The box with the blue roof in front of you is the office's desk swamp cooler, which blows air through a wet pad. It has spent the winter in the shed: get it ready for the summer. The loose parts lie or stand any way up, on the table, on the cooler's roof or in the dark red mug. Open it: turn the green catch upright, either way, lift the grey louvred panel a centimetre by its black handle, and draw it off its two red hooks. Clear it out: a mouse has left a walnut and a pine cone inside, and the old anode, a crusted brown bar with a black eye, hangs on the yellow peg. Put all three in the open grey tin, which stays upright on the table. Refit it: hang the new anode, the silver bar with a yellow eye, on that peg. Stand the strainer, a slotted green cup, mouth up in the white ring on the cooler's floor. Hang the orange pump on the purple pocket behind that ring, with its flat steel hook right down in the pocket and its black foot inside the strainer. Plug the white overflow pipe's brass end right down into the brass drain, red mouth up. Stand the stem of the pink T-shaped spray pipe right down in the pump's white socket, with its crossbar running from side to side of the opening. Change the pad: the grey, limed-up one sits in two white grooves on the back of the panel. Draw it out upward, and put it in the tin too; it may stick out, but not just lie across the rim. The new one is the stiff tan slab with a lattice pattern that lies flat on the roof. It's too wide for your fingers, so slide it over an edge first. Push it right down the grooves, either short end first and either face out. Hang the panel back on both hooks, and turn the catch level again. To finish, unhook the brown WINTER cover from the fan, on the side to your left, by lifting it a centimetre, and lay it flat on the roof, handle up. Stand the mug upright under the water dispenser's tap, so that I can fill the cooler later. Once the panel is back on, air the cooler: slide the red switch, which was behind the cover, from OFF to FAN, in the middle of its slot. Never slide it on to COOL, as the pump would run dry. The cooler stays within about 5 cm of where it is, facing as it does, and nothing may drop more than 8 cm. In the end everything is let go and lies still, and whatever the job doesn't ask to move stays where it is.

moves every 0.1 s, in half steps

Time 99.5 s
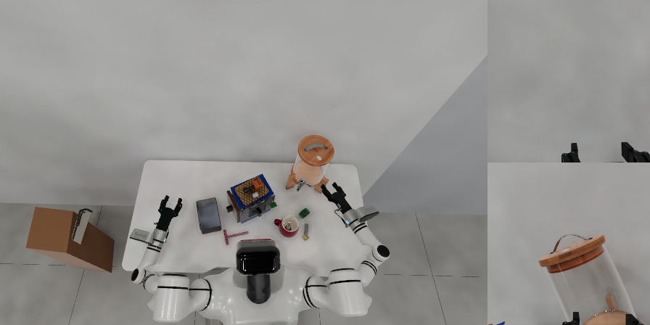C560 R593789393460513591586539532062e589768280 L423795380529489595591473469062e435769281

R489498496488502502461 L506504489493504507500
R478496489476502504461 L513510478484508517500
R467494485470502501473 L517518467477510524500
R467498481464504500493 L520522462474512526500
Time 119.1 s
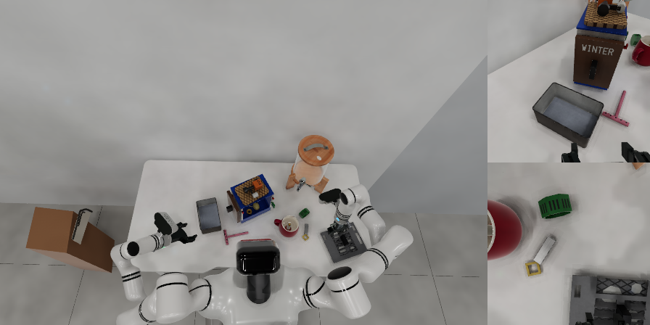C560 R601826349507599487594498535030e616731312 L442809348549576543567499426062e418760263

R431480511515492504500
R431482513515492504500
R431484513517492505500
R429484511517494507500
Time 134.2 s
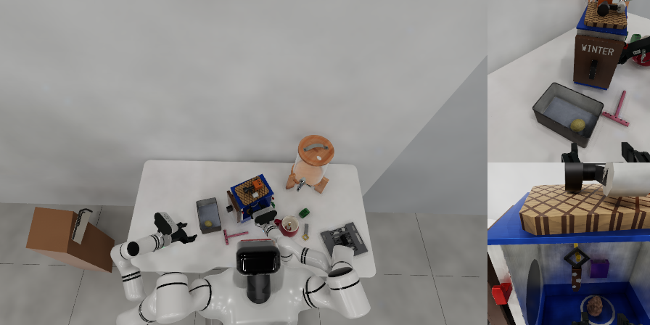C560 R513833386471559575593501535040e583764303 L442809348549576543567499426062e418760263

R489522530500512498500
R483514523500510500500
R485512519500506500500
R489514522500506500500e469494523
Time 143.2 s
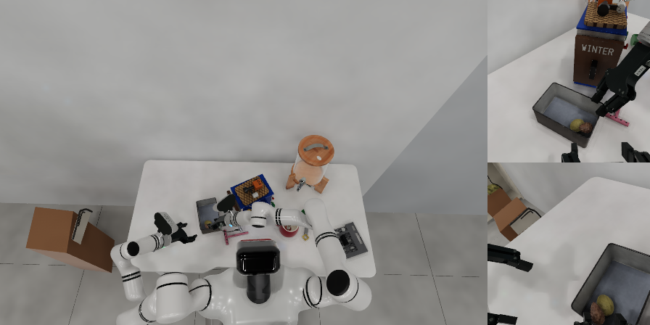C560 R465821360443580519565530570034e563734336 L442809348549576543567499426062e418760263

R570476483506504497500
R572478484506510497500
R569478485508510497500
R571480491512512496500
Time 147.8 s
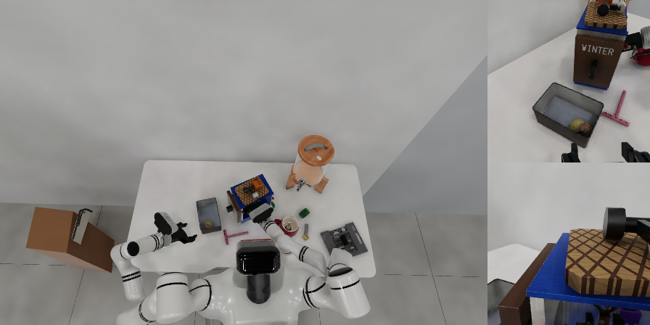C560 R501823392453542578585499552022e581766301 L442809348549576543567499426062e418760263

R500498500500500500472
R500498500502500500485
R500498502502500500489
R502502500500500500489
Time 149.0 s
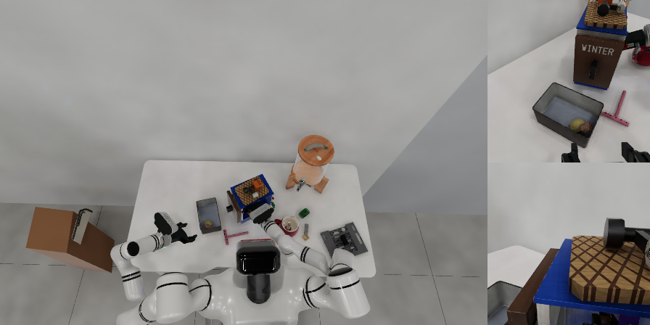C560 R502820391453541578585499553013e584765299 L442809348549576543567499426062e418760263

R522496458
R530504445
R532502436e540498457
R531502438e536496458
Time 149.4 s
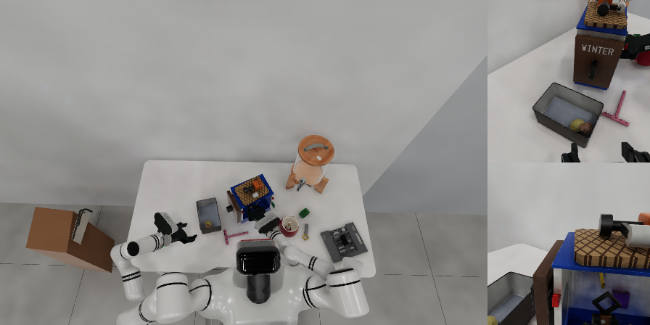C560 R507820380453541578585499552013e591765292 L442809348549576543567499426062e418760263

R516502435497494496490
R503500431493488495490
R498500438493488495490
R474500453491482491490
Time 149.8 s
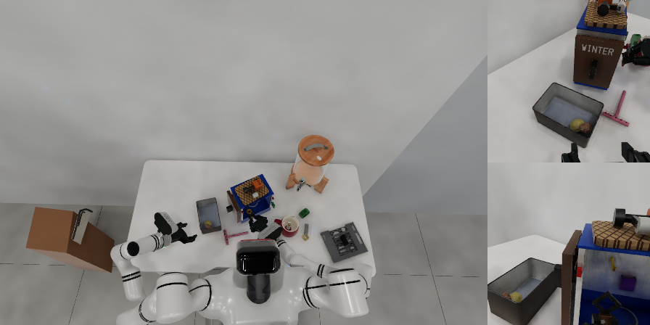C560 R507820367448546572580497559013e597763290 L442809348549576543567499426062e418760263

R447502460488474486490
R454494479493482491490e496488551
R454492477492482489490e486486553
R446494468488480486490
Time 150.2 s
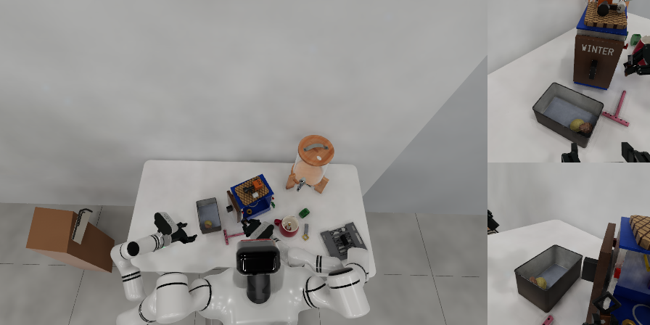C560 R498821361444557560571495570013e596759302 L442809348549576543567499426062e418760263

R449488474492482489490
R449490484492484489490
R437494488490482485490e443476572
R427484487492480487490e436476567
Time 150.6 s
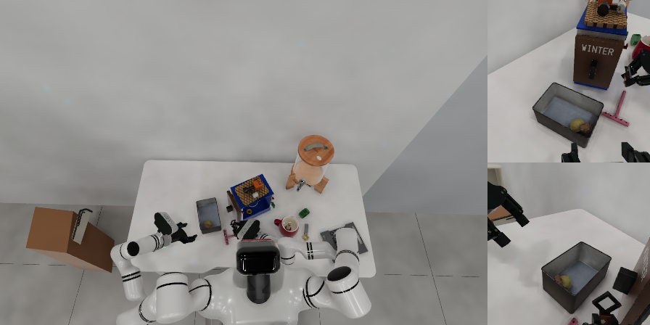C560 R487819357443566549561494579013e587754317 L442809348549576543567499426062e418760263

R429488501491486491490
R432492517493488491490
R425488522493488491490
R449490512495492497490
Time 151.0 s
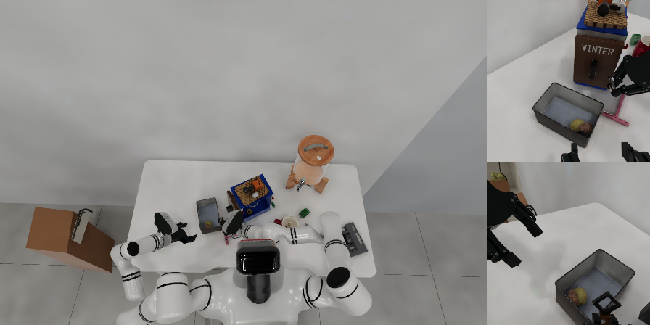C560 R474818360444572540554495584013e574746329 L442809348549576543567499426062e418760263

R453490520496494501490e458480519
R448500531494496499490
R433492539494496501490
R455492521
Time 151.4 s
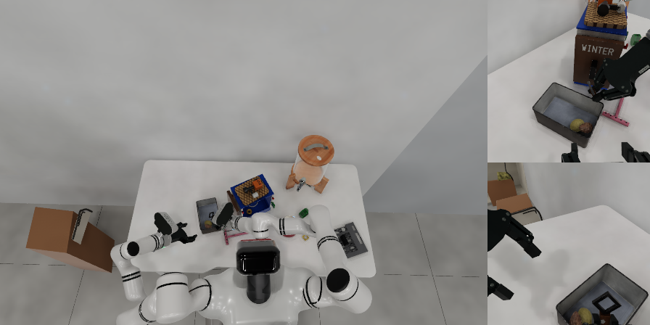C560 R464818366443574536552498586013e564742332 L442809348549576543567499426062e418760263

R466516518498496500490
R470538515
R472540515498498498490
R477528508
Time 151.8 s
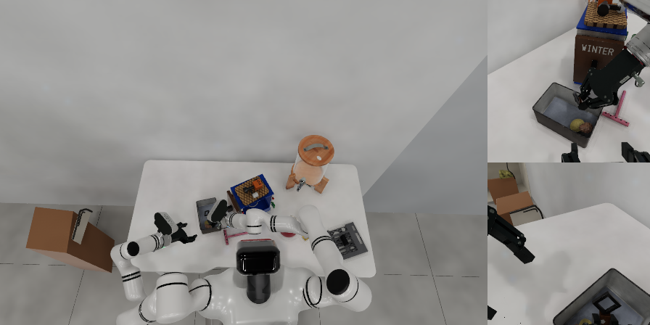C560 R459824369443575534550500586013e556741332 L442809348549576543567499426062e418760263

R488524504
R496524499
R497524496
R499520496
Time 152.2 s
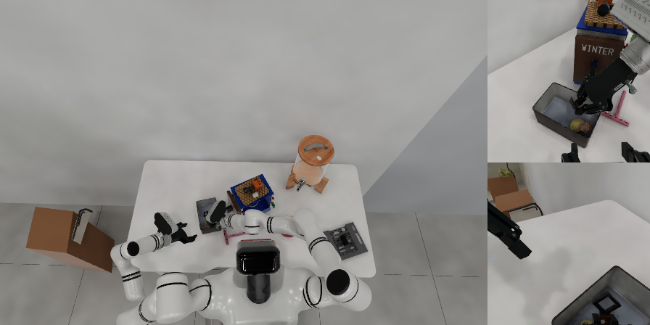C560 R458828370443575534550499587013e553742330 L442809348549576543567499426062e418760263

R500518498
R500516498
R500516498
R499516496
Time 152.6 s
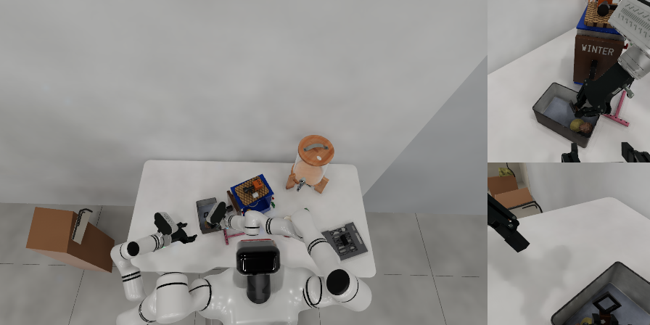C560 R458831370442575534550499587013e552743329 L442809348549576543567499426062e418760263

R500512498
R500506498
hold
hold
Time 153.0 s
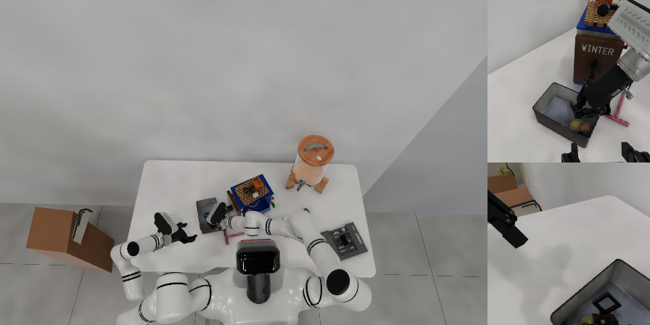C560 R458832370443575534550500586013e551744329 L442809348549576543567499426062e418760263

hold
R500500498500498500514
R500500498500498500512
R500500502500500500510
hold
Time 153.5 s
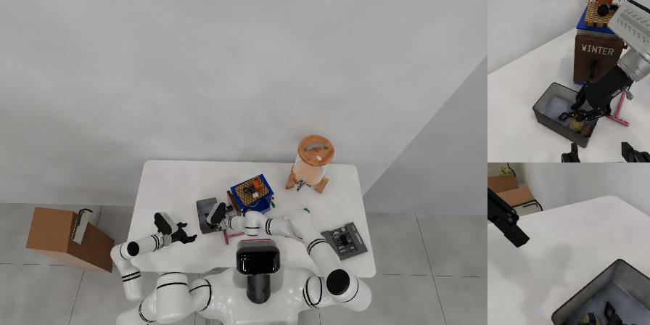C560 R458832370442575533550500587023e551743329 L442809348549576543567499426062e418760263

hold
hold
hold
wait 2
R507472493500494498500
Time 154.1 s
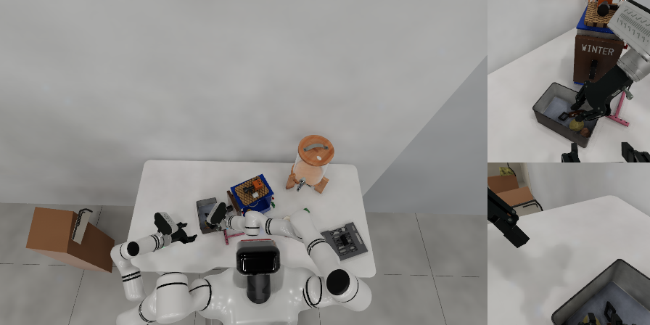C560 R458832369442575533549500587024e552743330 L442809348549576543567499426062e418760263

R516444485501490494500
R514456496501494496500
R528476485505488491500
R549482466505478483500
